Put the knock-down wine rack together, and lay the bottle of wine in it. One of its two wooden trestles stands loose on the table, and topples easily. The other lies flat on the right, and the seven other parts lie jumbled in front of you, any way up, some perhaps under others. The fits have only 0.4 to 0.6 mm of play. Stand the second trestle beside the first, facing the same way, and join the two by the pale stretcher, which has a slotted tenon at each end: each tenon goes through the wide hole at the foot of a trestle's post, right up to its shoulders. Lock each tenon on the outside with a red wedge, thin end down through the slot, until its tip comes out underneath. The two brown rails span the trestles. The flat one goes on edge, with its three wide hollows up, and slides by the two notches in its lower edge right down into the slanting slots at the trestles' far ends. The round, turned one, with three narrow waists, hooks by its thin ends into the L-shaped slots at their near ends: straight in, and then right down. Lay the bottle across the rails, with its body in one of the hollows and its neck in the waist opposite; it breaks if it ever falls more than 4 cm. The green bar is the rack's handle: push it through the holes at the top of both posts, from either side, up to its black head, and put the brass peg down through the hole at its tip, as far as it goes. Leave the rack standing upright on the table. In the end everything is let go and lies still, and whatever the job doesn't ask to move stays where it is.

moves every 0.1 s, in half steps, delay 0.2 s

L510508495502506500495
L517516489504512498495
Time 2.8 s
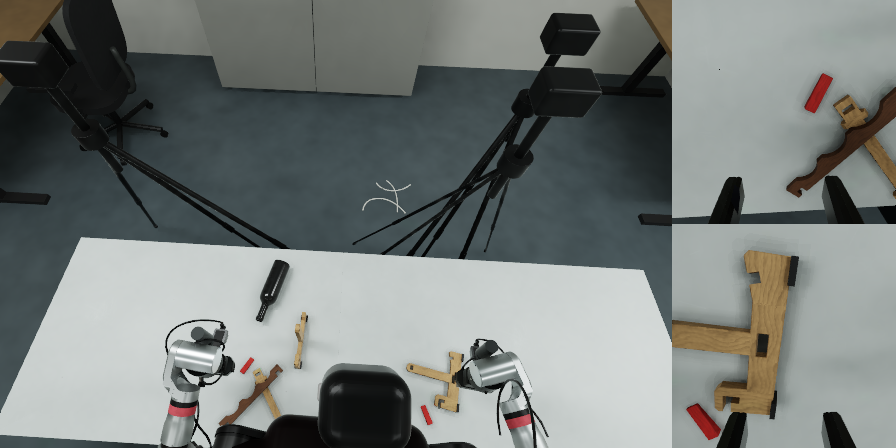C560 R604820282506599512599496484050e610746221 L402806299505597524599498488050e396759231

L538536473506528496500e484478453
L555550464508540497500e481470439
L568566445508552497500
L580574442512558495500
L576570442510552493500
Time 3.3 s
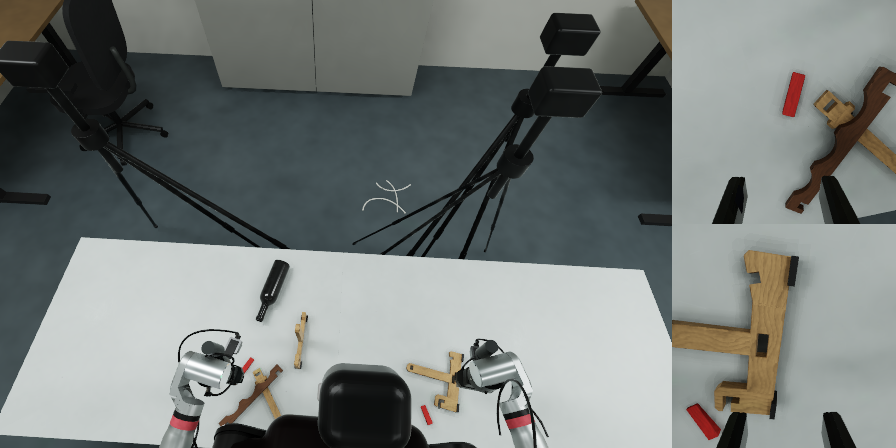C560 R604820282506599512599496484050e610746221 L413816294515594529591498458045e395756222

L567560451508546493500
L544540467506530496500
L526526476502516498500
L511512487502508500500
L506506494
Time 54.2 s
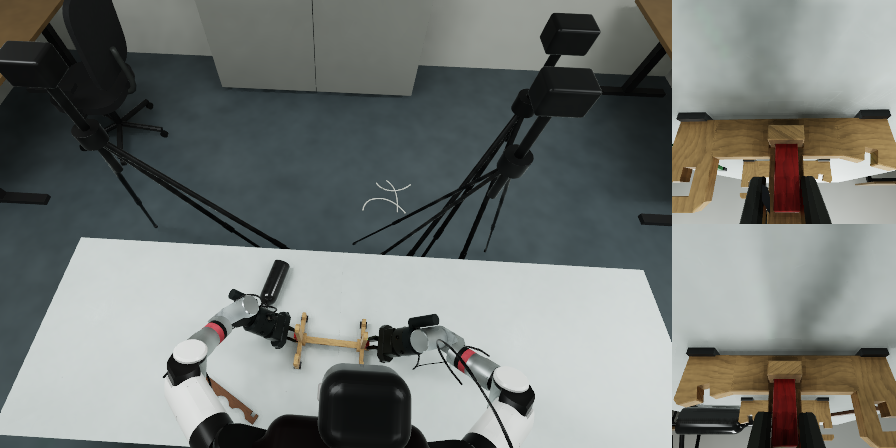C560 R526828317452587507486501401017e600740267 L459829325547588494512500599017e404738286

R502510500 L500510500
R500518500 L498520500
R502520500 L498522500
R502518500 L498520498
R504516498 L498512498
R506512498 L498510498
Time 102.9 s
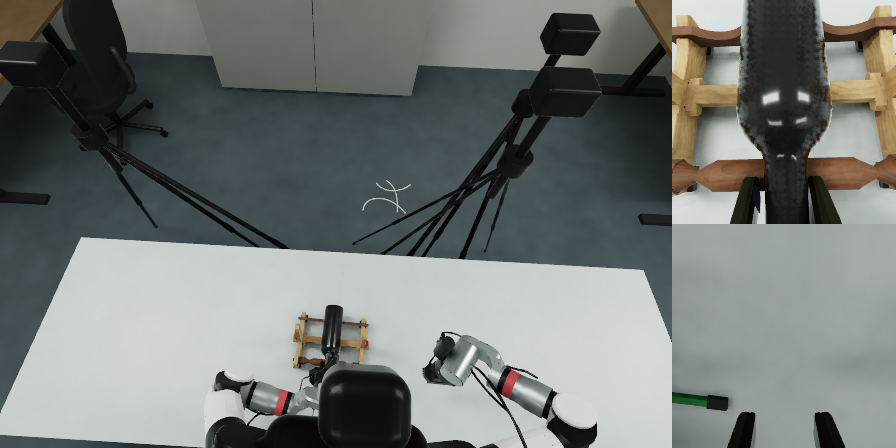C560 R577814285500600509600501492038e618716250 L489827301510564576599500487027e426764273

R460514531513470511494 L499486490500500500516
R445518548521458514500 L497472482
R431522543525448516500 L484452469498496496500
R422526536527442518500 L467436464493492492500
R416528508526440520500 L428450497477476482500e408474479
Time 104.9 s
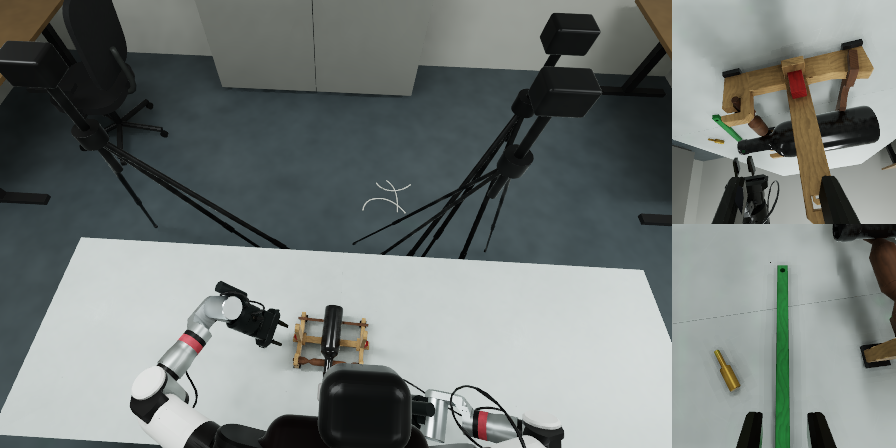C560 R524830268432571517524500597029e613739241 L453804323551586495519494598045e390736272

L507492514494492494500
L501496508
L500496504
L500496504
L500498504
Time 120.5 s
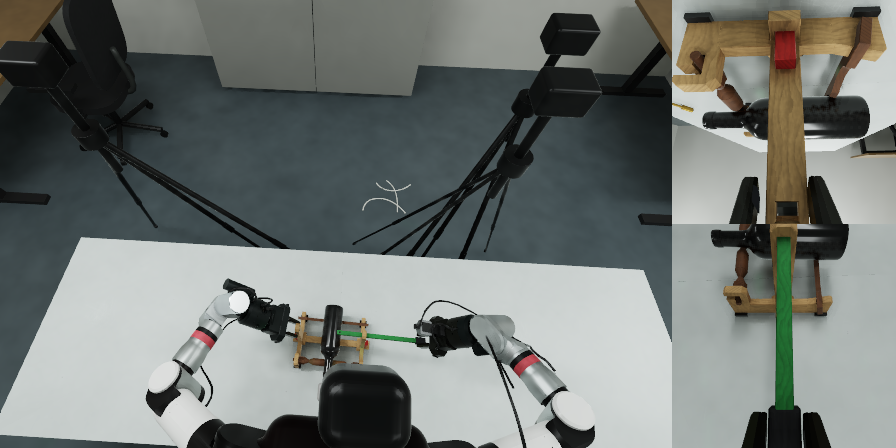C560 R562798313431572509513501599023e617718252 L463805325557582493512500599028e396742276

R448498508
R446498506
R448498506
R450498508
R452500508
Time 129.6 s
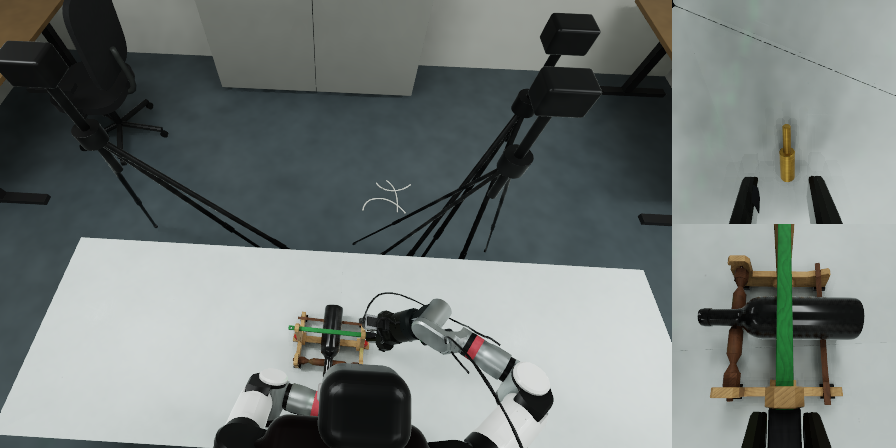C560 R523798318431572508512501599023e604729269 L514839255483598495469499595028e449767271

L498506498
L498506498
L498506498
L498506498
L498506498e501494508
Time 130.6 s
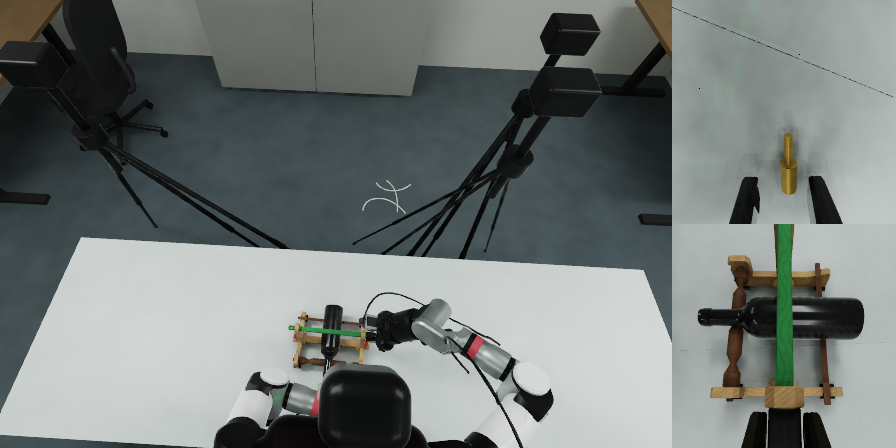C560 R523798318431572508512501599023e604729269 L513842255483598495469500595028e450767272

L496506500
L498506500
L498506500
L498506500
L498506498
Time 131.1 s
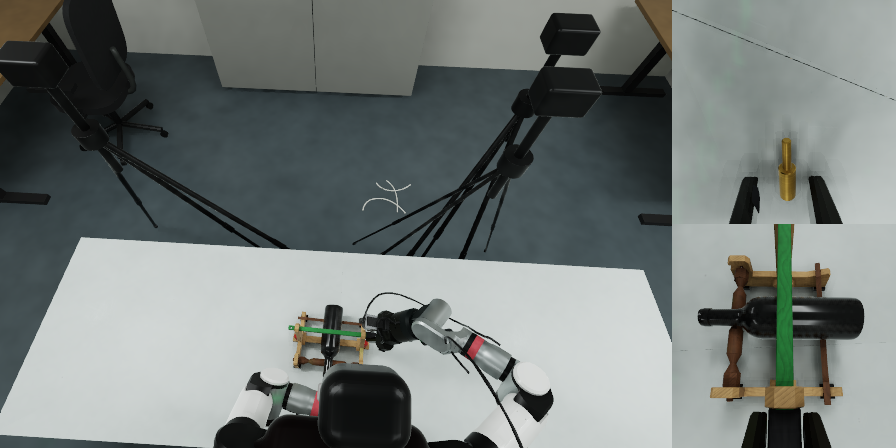C560 R523798318431572508512501599023e604729269 L513843255483598495469499595028e450767272

L498506498
L500506498
L500506498
L500506498
L498506498
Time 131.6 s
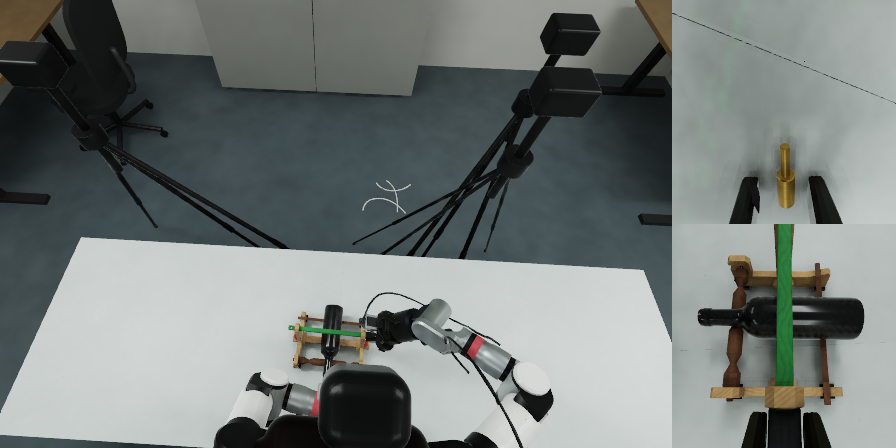C560 R523798318431572508512501599023e604729269 L513844255483598495469499595028e450767272

L498504498
L500500500
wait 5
L500500500500500500472
L500500500500500500472
L500500500500500500486
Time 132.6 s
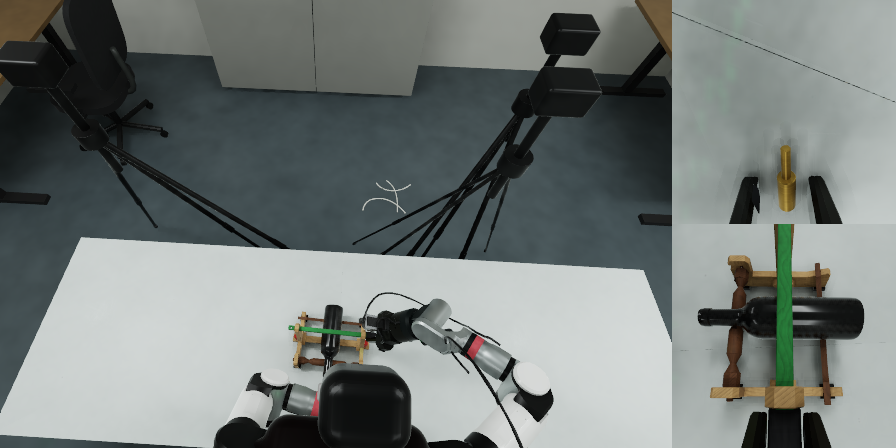C560 R523798318431572508512501599023e604729269 L513844255483598495469500595014e450767271

L498500500500500500490
L498500500500500500490
L500500500500500500490
L500488500
L500476500
L500458504
L500448504
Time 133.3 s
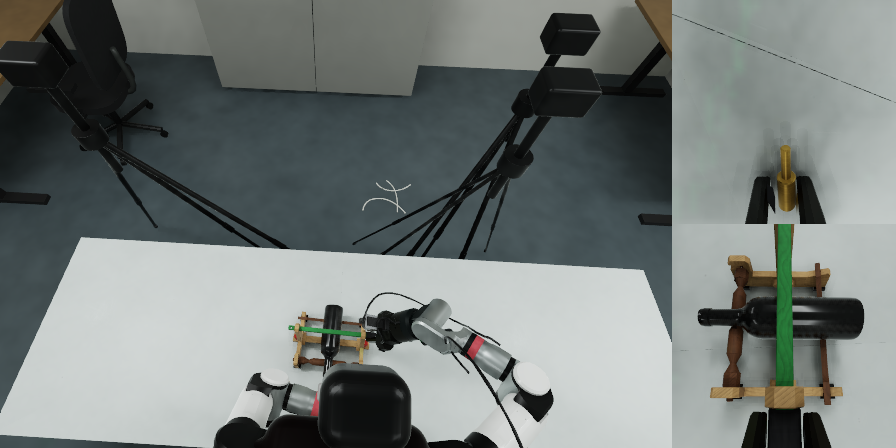C560 R523798318431572508512501599023e604729269 L513842255483598495469500595011e450767272

L502466504
L502490504
hold
hold
hold
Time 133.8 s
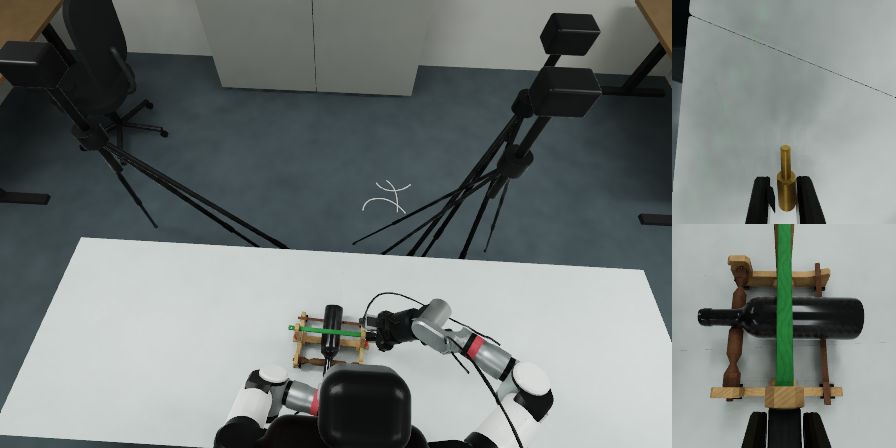C560 R523798318431572508512501599023e604729269 L513836255483598495469500595011e448766274

L486500507
L471502510500496500490
L437504517500492500490
L410504525500490500490
L384508533500488502490
L374508535500486502490
L388518528500488502490e388482472
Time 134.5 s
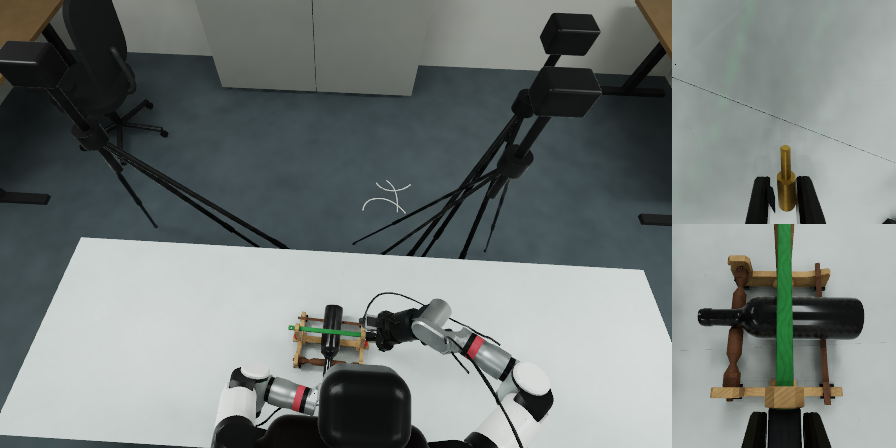C560 R523798318431572508512501599023e604729269 L496836261483598494463499593011e433764275

L409526523500490500490e411488463
L450532506498492500490
L478534504
L498520498
L500506494
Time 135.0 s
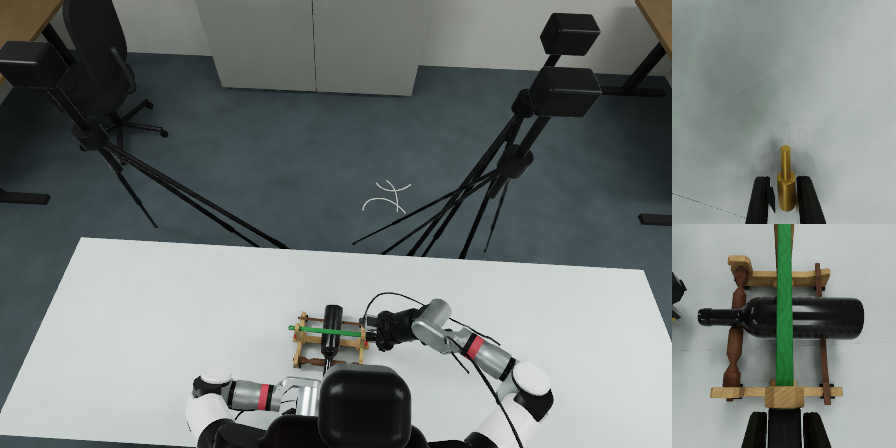C560 R523798318431572508512501599023e604729269 L477842266483598493456499590011e414760271

L504500494
L502502496
L502502496
L502500496
L502500496
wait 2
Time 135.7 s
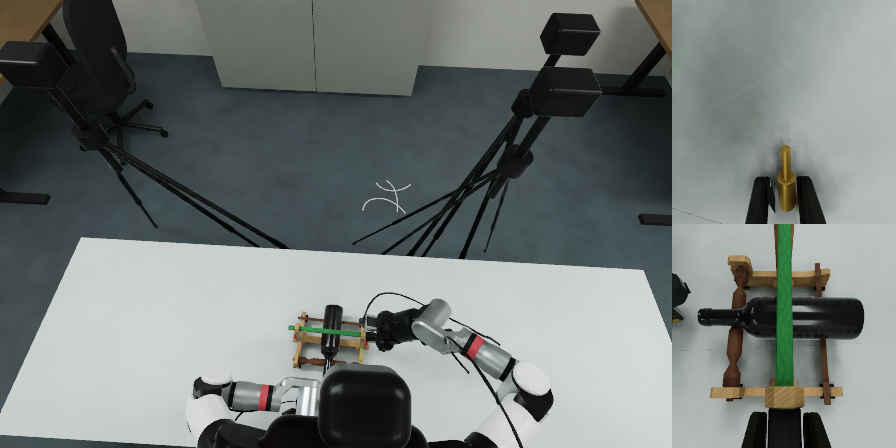C560 R523798318431572508512501599023e604729269 L477844266483598493456499590011e414761271

hold
hold
L500500500500500500514
L500500500500500500514
L500500500500500500511
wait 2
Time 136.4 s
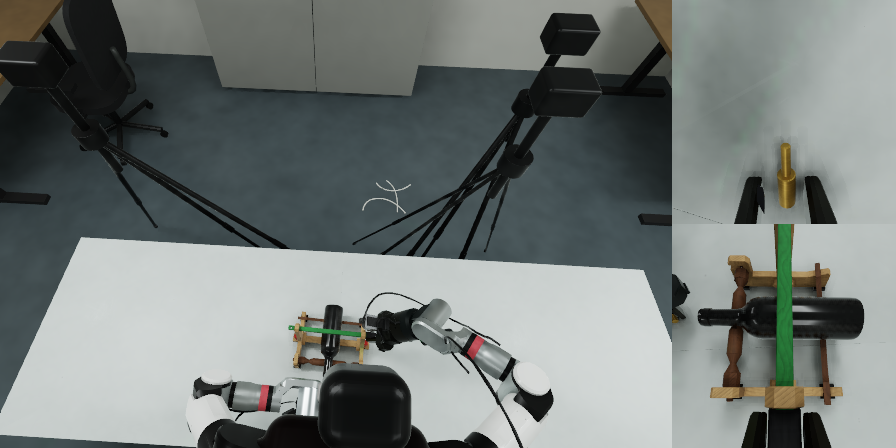C560 R523798318431572508512501599023e604729269 L477844266483598493456499590024e414761271

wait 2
L502482500
L502464502
L507452510490500521500
L509448513481498542500
L523462518483500539500
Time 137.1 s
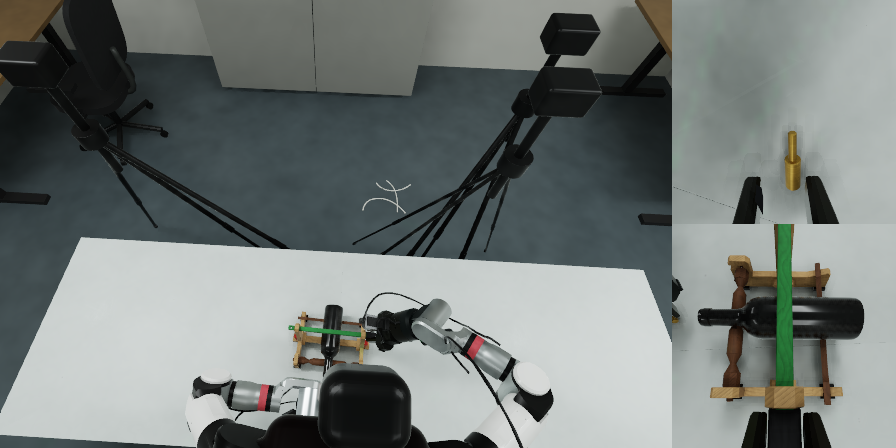C560 R523798318431572508512501599023e604729269 L476838264475596488457500590024e418760273

L515484515483500535500
L505510508490500523500
L502530504497498508500e527492516
L496522500e509490513
L497504508
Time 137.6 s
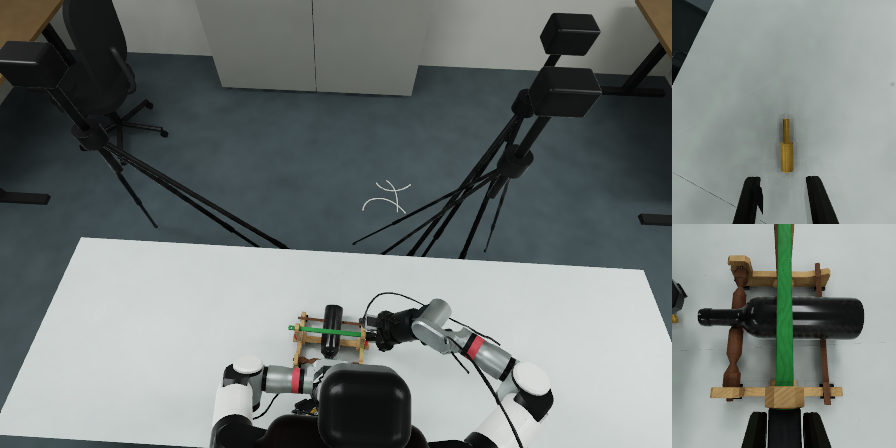C560 R523798318431572508512501599023e604729269 L478836265452585476456501590024e435761279

L498500504
L498500504
L498500504
hold
hold
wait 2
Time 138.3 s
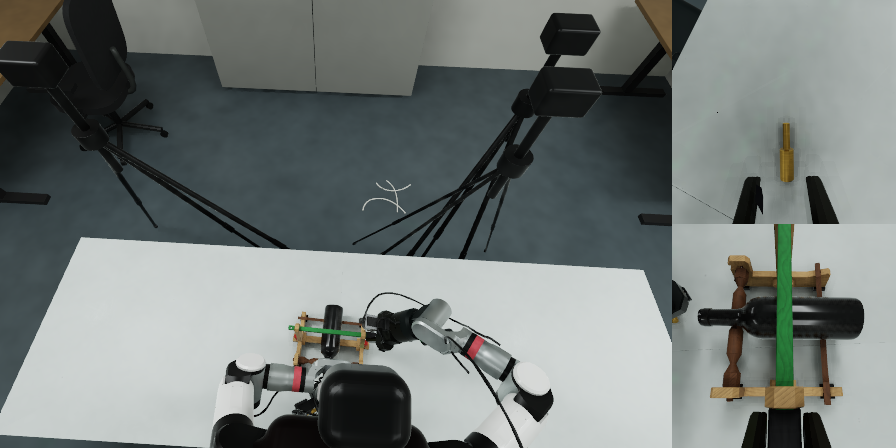C560 R523798318431572508512501599023e604729269 L478837266452584477456500590024e436760281

L500502500
L500504500
L500504500
L500506498e505486518
L500506496e507484519
L496504504
L496504500
L498506498
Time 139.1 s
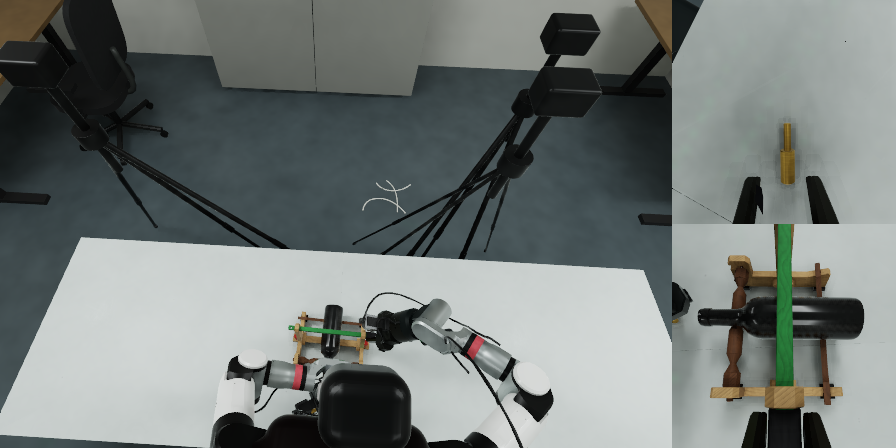C560 R523798318431572508512501599023e604729269 L478838266452585477456500590024e437759283

L498506498
L498506498e505490512
L498506496e507488514
L496504502
L498506500
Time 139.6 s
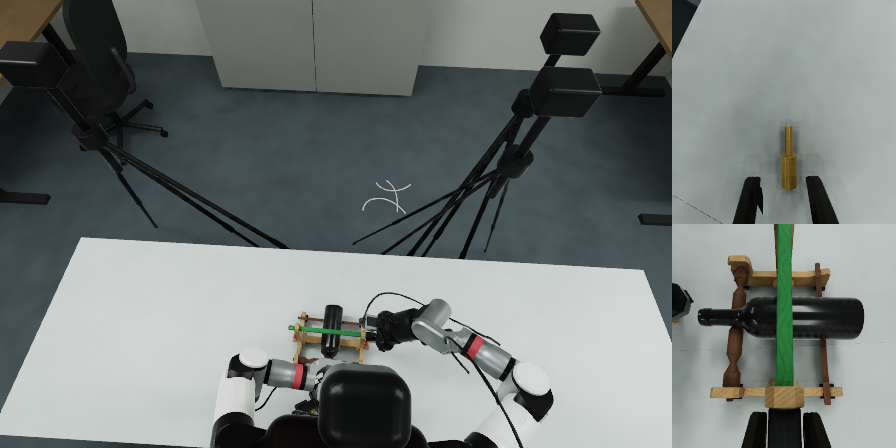C560 R523798318431572508512501599023e604729269 L478839266452585476456500590024e437758284

L498506498
L500506498
L500506496
L500506494
L500504494e504496506
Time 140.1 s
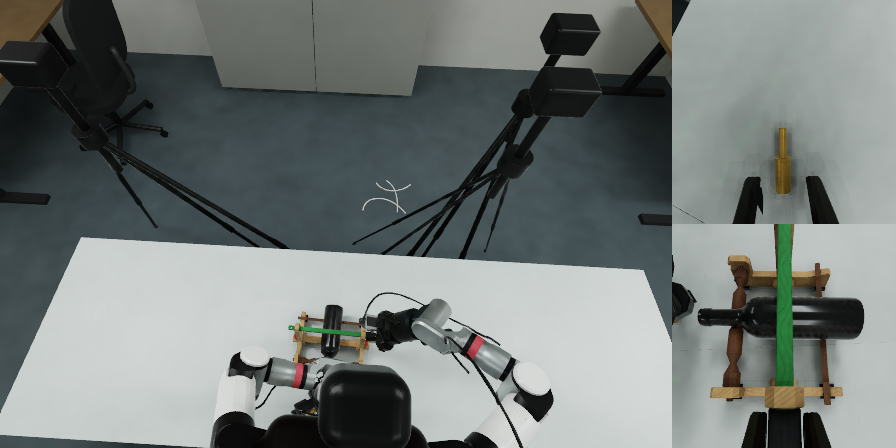C560 R523798318431572508512501599023e604729269 L477841267452585477456499590024e437757285

L500506496e506494506
L500504500
L500504498
L502504498
L502506498
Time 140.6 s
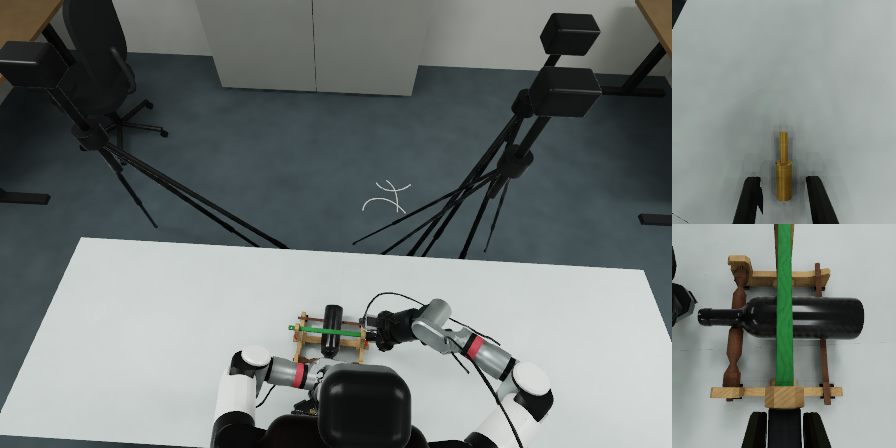C560 R523798318431572508512501599023e604729269 L477842266452584477456500590024e438757285

L502506496
L502506496
L502506496
L502506496
L502506494
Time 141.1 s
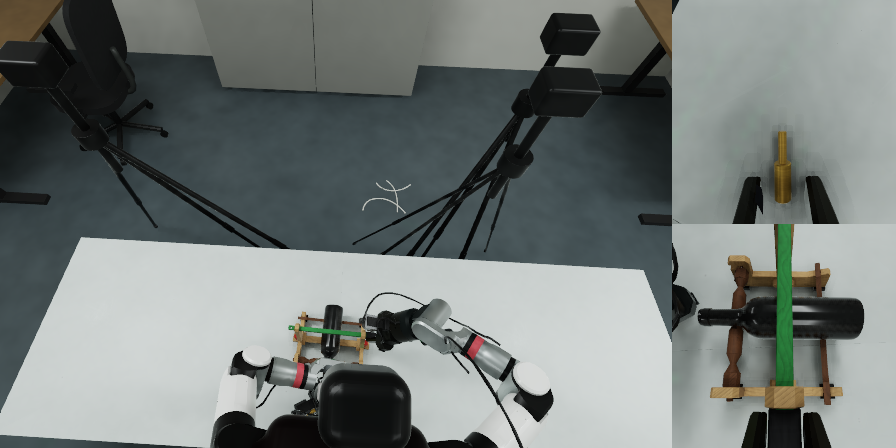C560 R523798318431572508512501599023e604729269 L477843267452585477456499590024e438757285

L500500500
hold
hold
hold
hold
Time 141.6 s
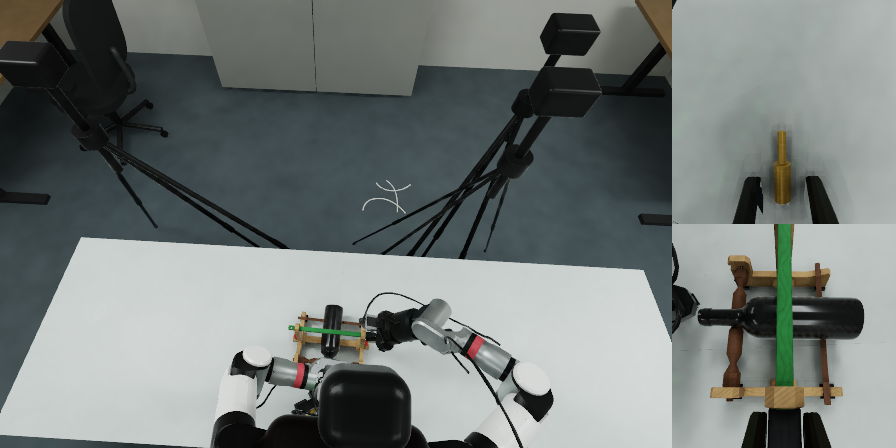C560 R523798318431572508512501599023e604729269 L477843267452584477456500590024e438757285

hold
L500500500500500500476
L500500500500500500476
L500500500500500500489
L500500500500500500490
L500500500500500500490
L500488500
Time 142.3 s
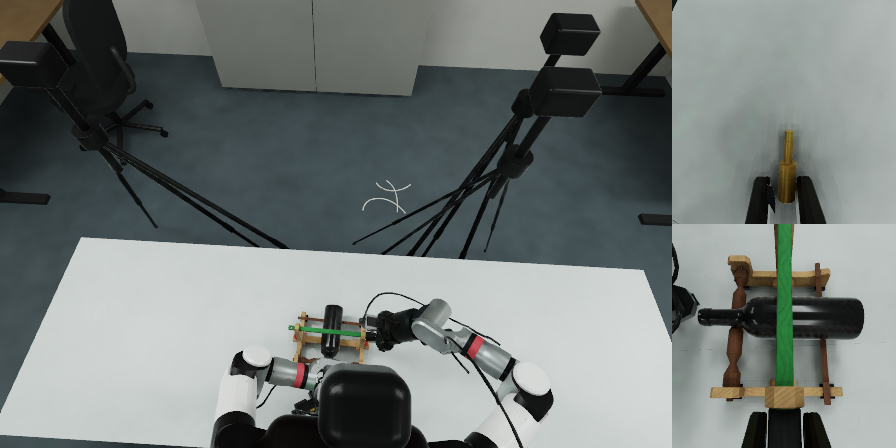C560 R523798318431572508512501599023e604729269 L477843266452584477456500590011e438756286

L500476500
L502458500
L502448500
L502466502
L502490502
hold
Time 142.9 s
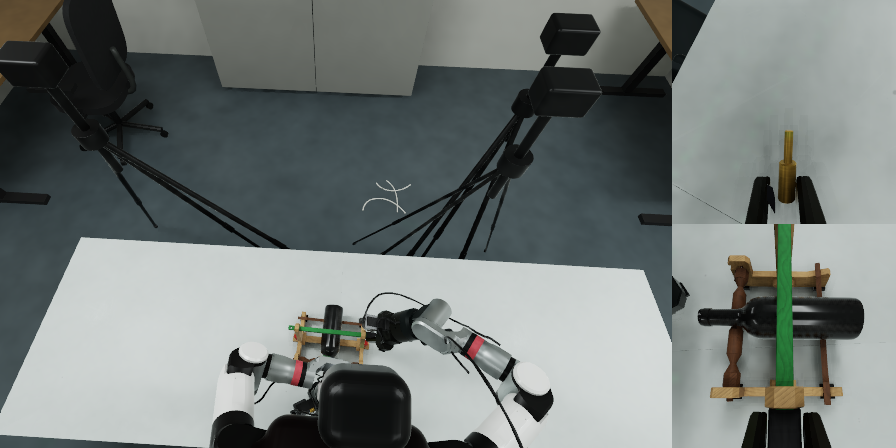C560 R523798318431572508512501599023e604729269 L477834266452585477456500590011e436754288

hold
L498484506502500496490
L495470514501500490490
L488436533502500478490
L483410547504500470490
L477392564505498460490
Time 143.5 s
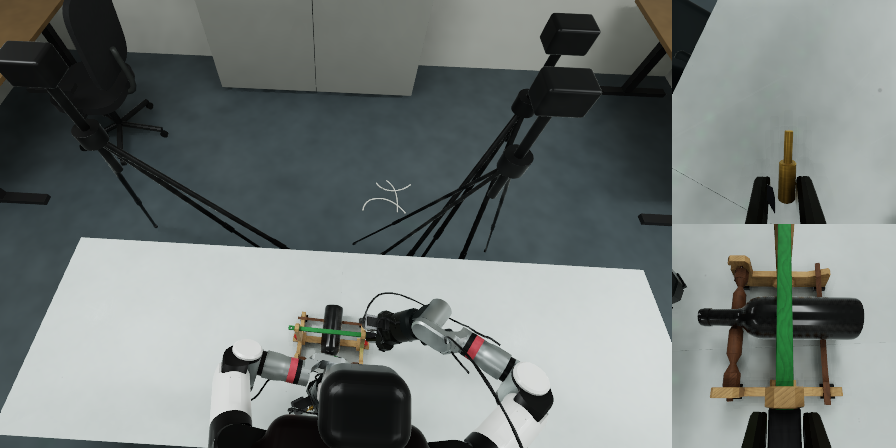C560 R523798318431572508512501599023e604729269 L476830268457587477456502590011e430750289

L473386572505498454490
L464394587506498447490
L461404595507498439490
L453428598505494439490e383416408
L465464567505494462490e437460439
